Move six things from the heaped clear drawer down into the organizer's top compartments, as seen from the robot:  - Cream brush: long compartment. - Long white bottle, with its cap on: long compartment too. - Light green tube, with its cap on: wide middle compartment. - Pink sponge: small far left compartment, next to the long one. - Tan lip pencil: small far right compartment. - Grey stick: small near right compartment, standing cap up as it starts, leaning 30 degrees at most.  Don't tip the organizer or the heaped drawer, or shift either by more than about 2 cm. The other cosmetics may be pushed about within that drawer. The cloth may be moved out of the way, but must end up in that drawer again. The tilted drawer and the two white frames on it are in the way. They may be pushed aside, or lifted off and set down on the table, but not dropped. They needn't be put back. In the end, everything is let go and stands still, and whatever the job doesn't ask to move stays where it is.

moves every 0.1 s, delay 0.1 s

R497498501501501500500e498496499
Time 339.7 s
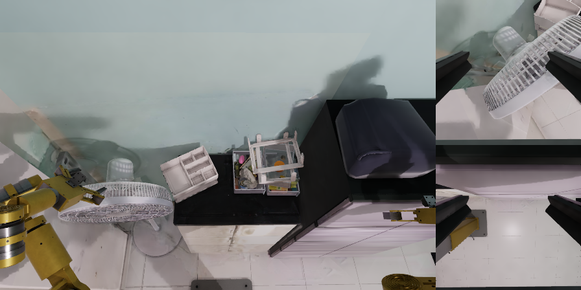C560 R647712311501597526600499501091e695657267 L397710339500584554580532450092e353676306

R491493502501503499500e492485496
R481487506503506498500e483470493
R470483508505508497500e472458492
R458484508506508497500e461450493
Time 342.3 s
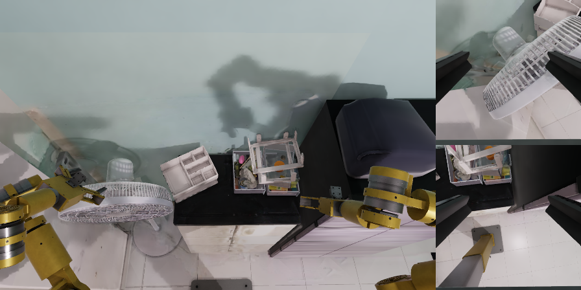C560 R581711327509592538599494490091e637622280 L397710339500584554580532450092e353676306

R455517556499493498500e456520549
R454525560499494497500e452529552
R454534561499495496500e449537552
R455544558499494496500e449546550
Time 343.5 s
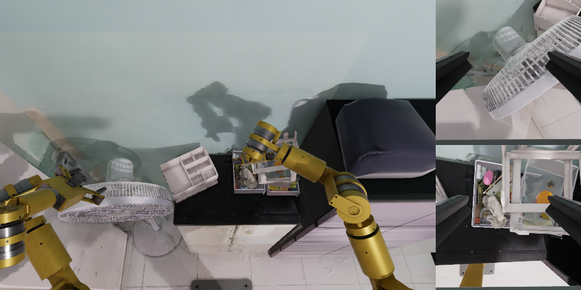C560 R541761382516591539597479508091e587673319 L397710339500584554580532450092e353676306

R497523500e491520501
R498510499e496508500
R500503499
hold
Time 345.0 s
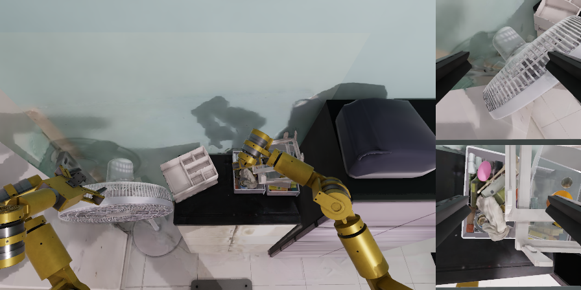C560 R542776386518591538597477509091e585686322 L397710339500584554580532450092e353676306

R501499501500500500460
R500500500500500500460
R500500500500500500460
R500500500500500500460
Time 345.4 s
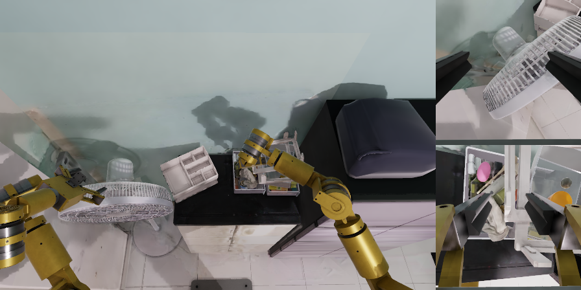C560 R542776387518591538597477509032e585685322 L397710339500584554580532450092e353676306

R500500500500500500468
R500500499500500500487
R500500499500500500494
R500500500500500500494
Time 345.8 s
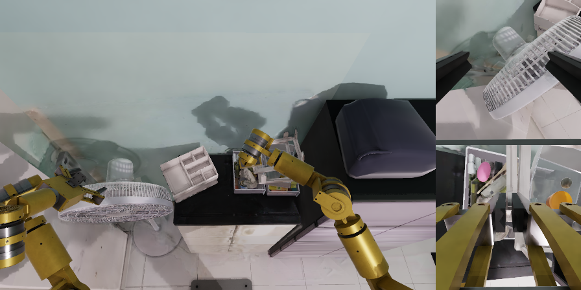C560 R542776386518591538597477509006e585684321 L397710339500584554580532450092e353676306

R500500501500500500494
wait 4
R496482497501501501494e499489498
R488444491503503504494e499465491
R483415485505503506494e500447484
R487425488505502504494e500454484
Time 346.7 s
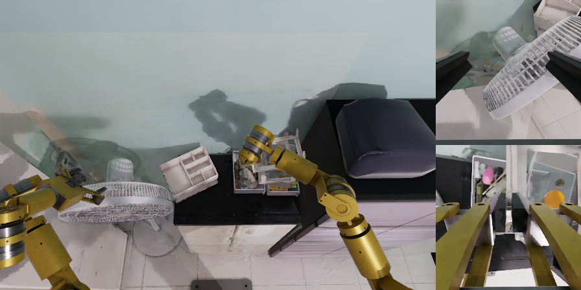C560 R539757382515591540598482505006e586677320 L397710339500584554580532450092e353676306

R494463495503501502494e499478491
R498491500
hold
hold
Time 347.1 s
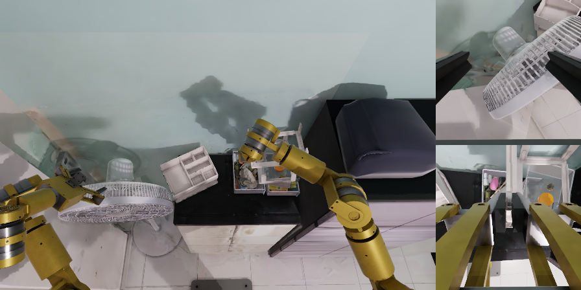C560 R537748381514590542599483504006e586668316 L397710339500584554580532450092e353676306

hold
R497499497500499500494e500497499
R488494489500497502494e501490496
R478487479501496503494e501481491
R472482468502495504494e501472485
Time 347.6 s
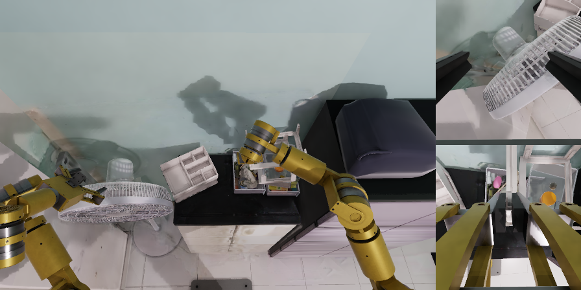C560 R532746376510590542599486507006e586663314 L397710339500584554580532450092e353676306

R471482456502494505494e502464480
R476483447501494504494e504461476
R485486439500496503494e503459470
R495492435499498501495e503459466
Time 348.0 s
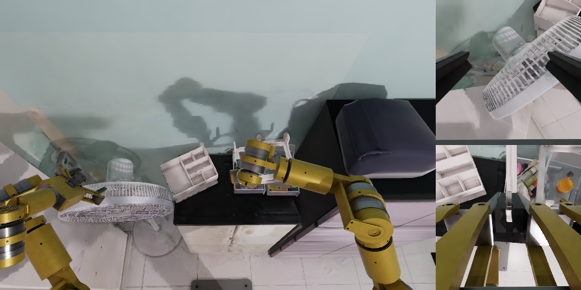C560 R522741353501591542599493513006e587649305 L397710339500584554580532450092e353676306

R508497437499500500495e504461463
R519502441499502499495e506463462
R529505448499504497495e506468462
R532507456500506497495e504474465
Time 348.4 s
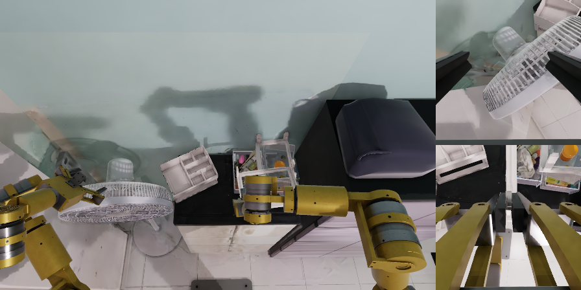C560 R528743327503592539599493510006e589635291 L397710339500584554580532450092e353676306

R531506466500507498495e504480470
R526504477500505498495e504485477
R516502488501503498495e502492486
R507501496e500497494
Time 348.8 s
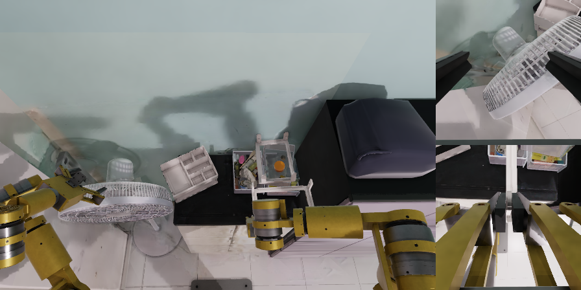C560 R539745316508592538599490502006e591629282 L397710339500584554580532450092e353676306

hold
hold
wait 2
R501503502e500502503
R506513507501502499495e496506509
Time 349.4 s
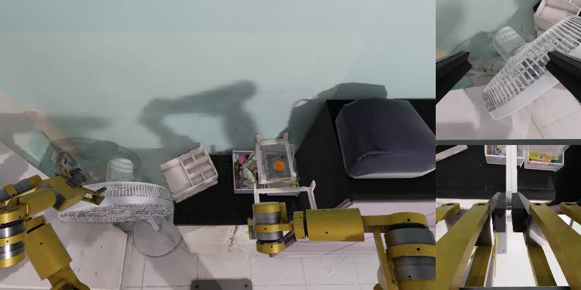C560 R539746316509592538599490502006e590629282 L397710339500584554580532450092e353676306

R511526512503503498495e492513516
R513537514504503498495e488519523
R513546513504502499494e486525527
R510552511504500500495e484530529
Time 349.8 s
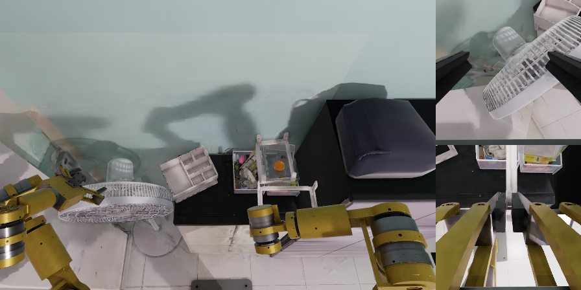C560 R544759324512589544599489496006e586636289 L397710339500584554580532450092e353676306

R506554505503499501495e483534529
R501556497502498503495e483537528
R496554490500496505495e484537524
R493550483498495505495e486535520
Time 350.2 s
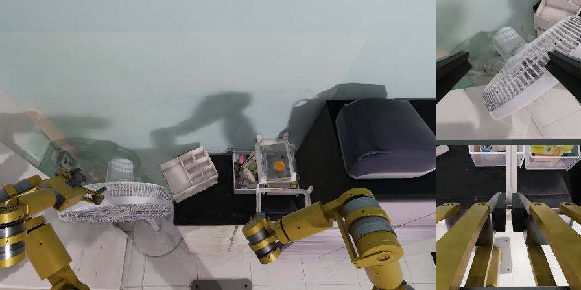C560 R543781325505587549600496497006e580649300 L397710339500584554580532450092e353676306

R491542480497496505495e488531516
R492532481497497505495e491525511
R496520487498498503494e495515507
R499508494e498506503
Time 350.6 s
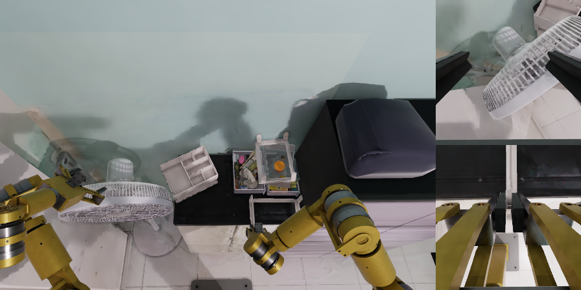C560 R540793319498589546600502501006e576658305 L397710339500584554580532450092e353676306

R500502498
hold
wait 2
R498506504e502508507
R498521513e505528520
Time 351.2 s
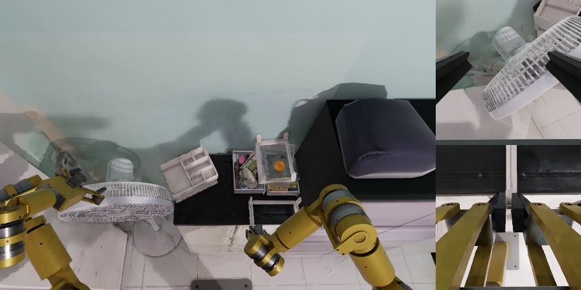C560 R540795318497589546600502502006e576663307 L397710339500584554580532450092e353676306

R501534518e508542528
R504532513e508538523
R504517503e505519511
R502505499
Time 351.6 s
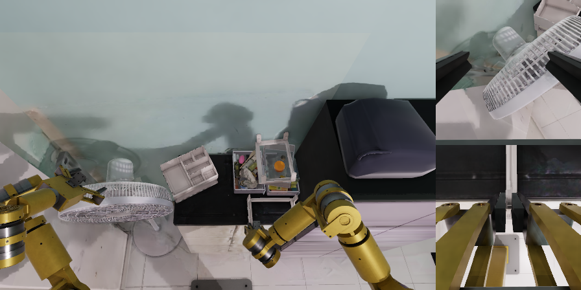C560 R540805324497589546600502502006e578673314 L397710339500584554580532450092e353676306

R500501500
hold
hold
R500500500500500500540
R501500500500500500540
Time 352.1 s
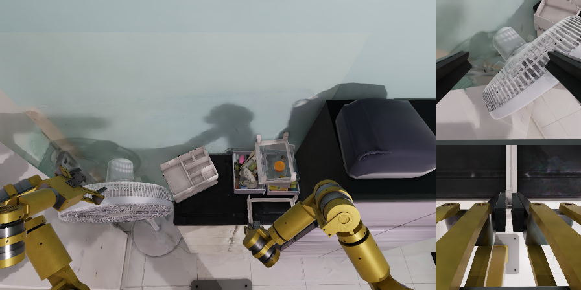C560 R540806324497589545600502502013e578674314 L397710339500584554580532450092e353676306

R500500500500500500540
R500500500500500500522
R500500500500500500509
hold
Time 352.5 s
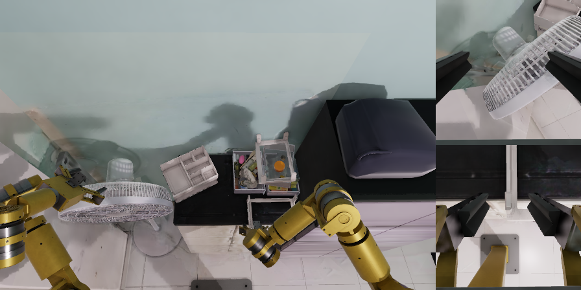C560 R540805324497589546600502502053e578674314 L397710339500584553580532450092e353676306

hold
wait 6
R501496502e501495499
R503484506500500498500e503482495
R505467511500501496500e505466488
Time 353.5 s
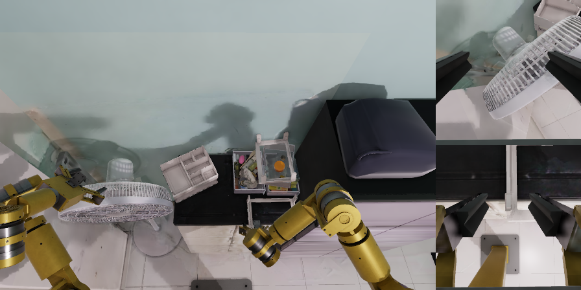C560 R541803325499589545600501502054e579669313 L397710339500584553580532450092e353676306

R502453513501502496500e507453480
R496443512501502498500e510446473
R490438507500501500500e513444468
R484438502500500502500e514447464
